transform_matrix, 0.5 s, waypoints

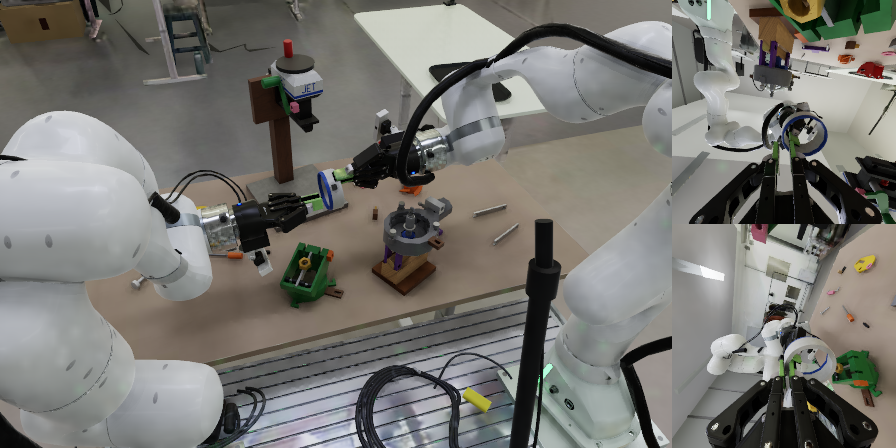R 366 2 256, -6 100 -8, 31 -5 -95, 9. L 337 59 227, 6 -100 7, 98 4 -22, 19. Camera -397 231 834, 72 -21 -66, -28 -96 0
right matrix: 0.950 0.308 -0.057 0.366 0.077 -0.055 0.996 0.002 0.303 -0.950 -0.076 0.256; gripper: 0.009
left matrix: -0.212 0.976 0.056 0.337 -0.080 0.039 -0.996 0.059 -0.974 -0.215 0.069 0.227; gripper: 0.019

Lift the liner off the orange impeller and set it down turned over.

right matrix: 0.949 0.311 -0.052 0.367 0.073 -0.054 0.996 0.002 0.307 -0.949 -0.074 0.256; gripper: 0.000
left matrix: -0.224 0.973 0.056 0.338 -0.088 0.038 -0.995 0.028 -0.971 -0.228 0.077 0.227
